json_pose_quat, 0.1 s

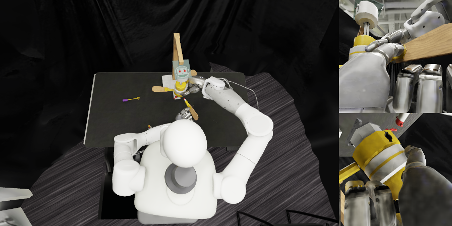R 544 6 261, -20 67 -72, -96 -26 2, 77, tips -52 -58 203, -50 -149 201, -17 -80 100, 3 -81 93, 21 -87 83. L 434 -54 236, 31 -26 92, 44 -82 -38, 5, tips -29 96 191, -30 109 193, -13 80 100, 8 81 93, 26 87 83. Camera 1 43 1275, 35 2 -94, 9 -100 1
{"right": {"position": [0.544, 0.006, 0.261], "rotation": [0.219, -0.735, 0.565, 0.304], "gripper": 0.077, "thumb": [-0.052, -0.058, 0.203], "index": [-0.050, -0.149, 0.201], "middle": [-0.017, -0.080, 0.100], "ring": [0.003, -0.081, 0.093], "little": [0.021, -0.087, 0.083]}, "left": {"position": [0.434, -0.054, 0.236], "rotation": [0.253, -0.117, 0.167, -0.946], "gripper": 0.005, "thumb": [-0.029, 0.096, 0.191], "index": [-0.030, 0.109, 0.193], "middle": [-0.013, 0.080, 0.100], "ring": [0.008, 0.081, 0.093], "little": [0.026, 0.087, 0.083]}}

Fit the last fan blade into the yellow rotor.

{"right": {"rotation": [0.220, -0.735, 0.565, 0.303], "gripper": 0.033}, "left": {"position": [0.437, -0.051, 0.237], "rotation": [0.253, -0.116, 0.168, -0.946], "gripper": 0.000, "thumb": [-0.029, 0.095, 0.192]}}
